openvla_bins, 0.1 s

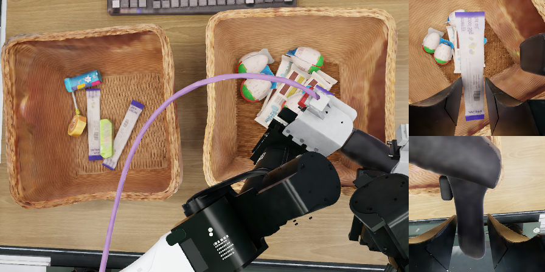R 245 104 592, 13 -37 92, 99 9 -11, 40. L 136 -3 616, 48 -61 63, 83 56 -9, 29. Camera 855, -11 -3 -99

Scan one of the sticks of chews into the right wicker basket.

128 128 128 128 128 128 0 130 126 130 129 128 128 78
